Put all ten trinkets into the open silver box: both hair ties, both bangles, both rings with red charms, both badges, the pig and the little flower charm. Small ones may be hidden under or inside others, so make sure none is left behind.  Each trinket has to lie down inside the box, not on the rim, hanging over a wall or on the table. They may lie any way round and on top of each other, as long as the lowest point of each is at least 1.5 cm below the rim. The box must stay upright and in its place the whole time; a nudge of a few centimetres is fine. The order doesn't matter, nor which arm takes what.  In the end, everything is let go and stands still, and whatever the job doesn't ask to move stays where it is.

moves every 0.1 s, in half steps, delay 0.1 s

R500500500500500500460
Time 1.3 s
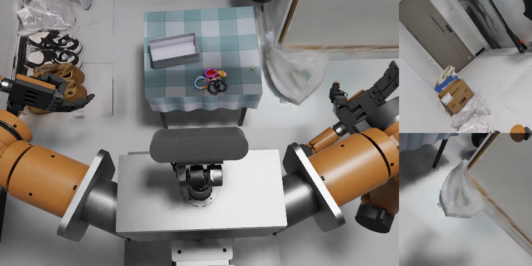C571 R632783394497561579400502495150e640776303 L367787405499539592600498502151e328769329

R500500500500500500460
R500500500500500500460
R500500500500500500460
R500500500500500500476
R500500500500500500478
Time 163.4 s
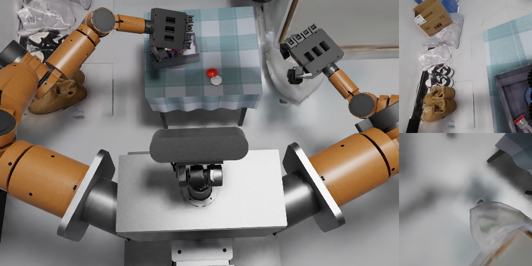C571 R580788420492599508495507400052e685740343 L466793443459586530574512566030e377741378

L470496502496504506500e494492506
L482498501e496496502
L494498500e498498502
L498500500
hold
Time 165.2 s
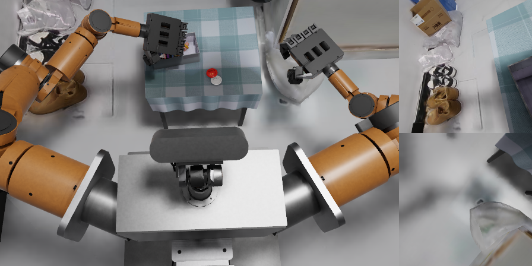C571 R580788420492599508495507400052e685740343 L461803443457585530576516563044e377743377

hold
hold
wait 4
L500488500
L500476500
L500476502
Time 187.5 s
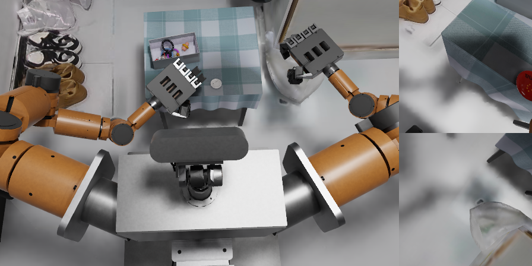C571 R580788420492599508495507400052e685740343 L487804400505597525518474595078e371760361

hold
hold
L492508503504504500495
L484516503508506497495
L478520505508508499500
L478522504508508499500
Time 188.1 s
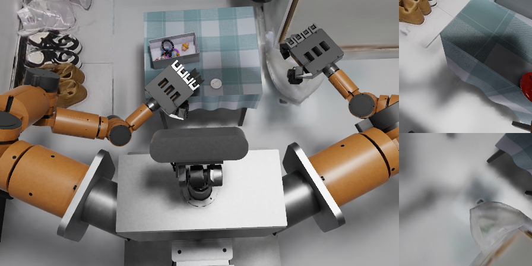C571 R580788420492599508495507400052e685740343 L485806400507596528521471593072e369759362

L478520505510508499500
L480520503510508499500
L488512503506504500500
L494516506504502500500
L497522510506502498500
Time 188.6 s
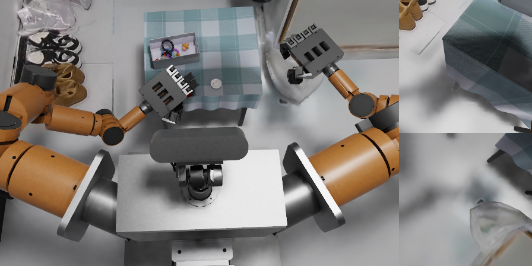C571 R580788420492599508495507400052e685740343 L480811401510593534526464590072e366758363

L497524510508502497500
L498518506
L500516504
L500520502502502500500
L502514506508502499495
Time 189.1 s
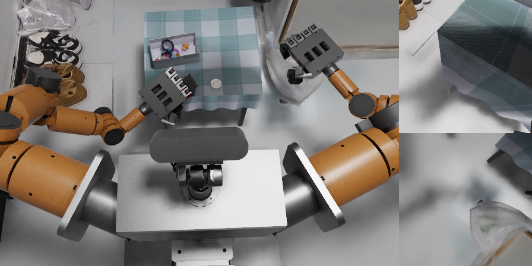C571 R580788420492599508495507400052e685740343 L480816403512592538527460588072e369759362

L505504512514500497495
L505502512514500495495
L503502510514500495495
L502498504512500497495
L502498498510500497495
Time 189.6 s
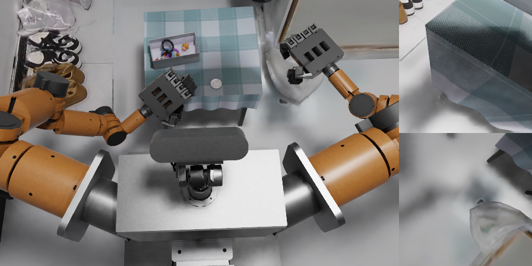C571 R580788420492599508495507400052e685740343 L481817405515586548526449582060e374761360

L502496498496500500495
L504494500482500505495
L502492502480500507495
L502494502480500507495
L502494504478500505495
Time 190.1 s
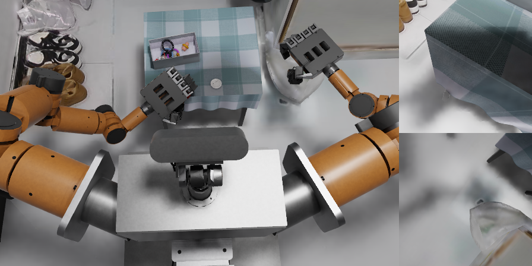C571 R580788420492599508495507400052e685740343 L482816405512591540528458587047e371759363

L502494504480500505495
L502496504480500505495
L502496504478500505495
L502494506478500507495
L502494506478500507495
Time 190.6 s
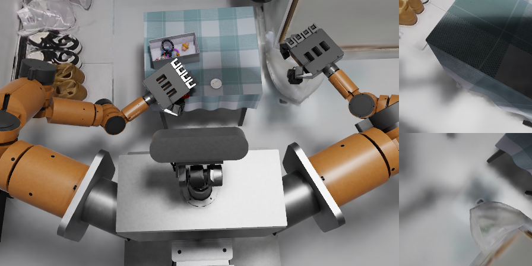C571 R580788420492599508495507400052e685740343 L482816406506598520530479593034e368754367

L507494508484500503495
L509492511490498503495
L509490513502498500495
L509488511512500495495
L504496506502502500495
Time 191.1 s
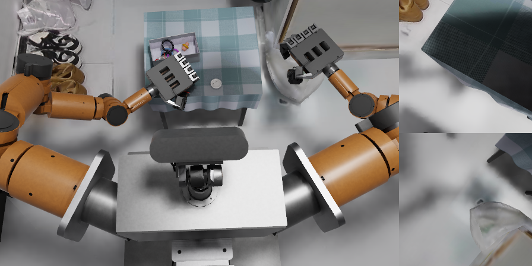C571 R580788420492599508495507400052e685740343 L484813408504599513529486595021e368751370

L502504504488500505495
L500500504492500503495
L502498502498500500495
hold
hold
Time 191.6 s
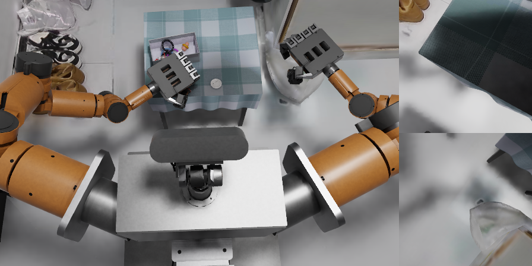C571 R580788420492599508495507400052e685740343 L485814409503600510530490595009e368750370

L498490504
L498480506
L501474510
L501474510
L499474510
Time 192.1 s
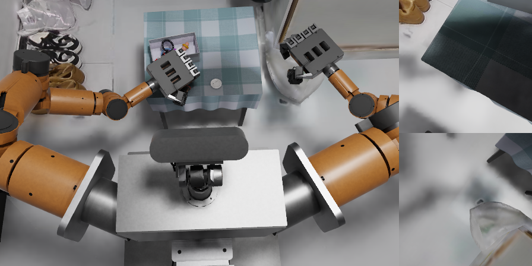C571 R580788420492599508495507400052e685740343 L484809411502600509530490595009e367748371

L499480508
L501480508
L501476508
L500486506
L500496502
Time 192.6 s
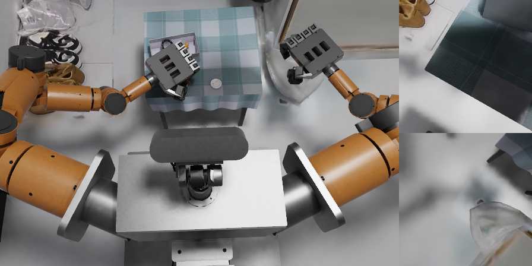C571 R580788420492599508495507400052e685740343 L484804413503600509530490595009e366746373

hold
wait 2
L509486515502494496500e508504497
L528452558505478484500e534516492
L539420604504460474500e563526482
L525408629500442468500e586532472
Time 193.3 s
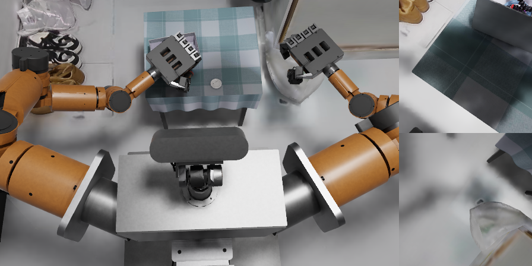C571 R580788420492599508495507400052e685740343 L488796422509599513517486598009e372748371

L493424631490428469500e602532461
L460466611478422473500e609526454
L437512573469424480500e605518451
L432550527463436489500e589510452
L443562494463452492500e567504459
